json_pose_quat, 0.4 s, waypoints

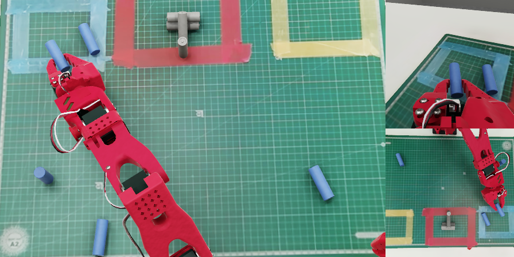R 316 211 43, 73 46 -50, 48 -87 -12, 15. Camera -10 1 871, 26 1 -96, 0 -100 -1
{"arm": {"position": [0.316, 0.211, 0.043], "rotation": [0.171, -0.847, -0.186, -0.467], "gripper": 0.015}}

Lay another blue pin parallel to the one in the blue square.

{"arm": {"position": [0.332, 0.207, 0.038], "rotation": [0.168, -0.849, -0.176, -0.469], "gripper": 0.000}}
